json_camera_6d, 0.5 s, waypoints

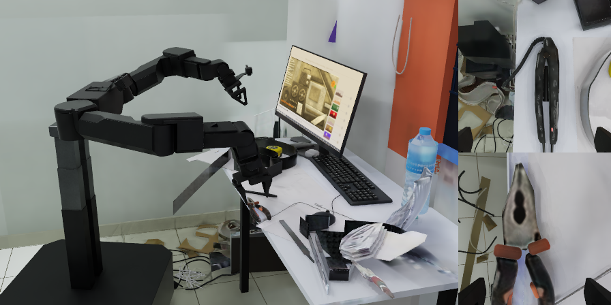R 85 142 1600, 22 89 39, 93 -31 19, 66. L 54 -223 2139, 52 73 45, 25 37 -89, 84. Camera 725, 0 -94 -34
{"right": {"position": [0.085, 0.142, 1.600], "rotation": [-0.290, -0.318, 0.902, 0.931, -0.313, 0.189], "gripper": 0.066}, "left": {"position": [0.054, -0.223, 2.139], "rotation": [0.817, -0.576, -0.011, 0.251, 0.372, -0.894], "gripper": 0.084}}

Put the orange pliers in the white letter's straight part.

{"right": {"position": [0.081, 0.161, 1.606], "rotation": [-0.283, -0.325, 0.902, 0.937, -0.295, 0.188], "gripper": 0.068}, "left": {"position": [0.054, -0.223, 2.139], "rotation": [0.816, -0.578, -0.011, 0.251, 0.372, -0.894], "gripper": 0.085}}
